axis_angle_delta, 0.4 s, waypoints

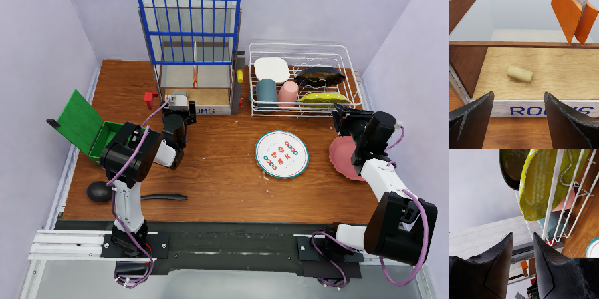R 404 -326 199, 96 1 -29, -29 0 -96, 24. L 479 195 100, 100 3 1, 3 -100 0, 60. Camera -168 68 934, 49 -3 -87, 1 -100 5

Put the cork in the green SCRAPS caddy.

right position: 0.0 0.0 0.0; rotation: -0.48 -0.58 -0.66 0.1; gripper: 2.4
left position: 0.4 0.0 -1.0; rotation: 0.35 0.89 -0.30 1.6; gripper: 6.0
